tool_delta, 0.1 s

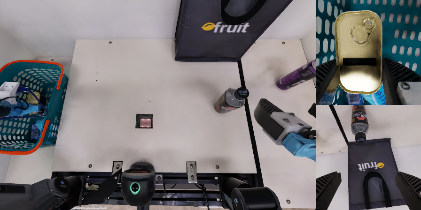R 246 257 66, -3 68 73, -99 -9 4, 96. L -567 623 166, -13 95 28, 99 13 1, 55. Camera 731, -1 96 28, 100 1 0

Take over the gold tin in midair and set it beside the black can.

R501512513495505511500 L506510463500500502460
